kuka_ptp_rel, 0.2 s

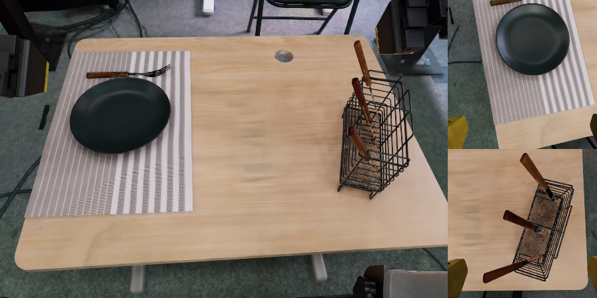R joints -14 78 97 -82 -7 -12, 280 -311 307, 47 1 -88, 0 -100 -1, 94. L joints -4 69 82 -73 7 3, 269 220 279, 49 -15 -86, -17 -98 8, 94. Camera -29 -25 558, 55 -6 -83, -7 -100 3

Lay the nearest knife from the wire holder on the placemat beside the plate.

R: PTP_REL {A1 -0.59, A2 -0.07, A3 -0.06, A4 -0.10, A5 -0.27, A6 -0.55}
L: PTP_REL {A1 -5.35, A2 -1.84, A3 -4.57, A4 5.12, A5 0.42, A6 -2.47}
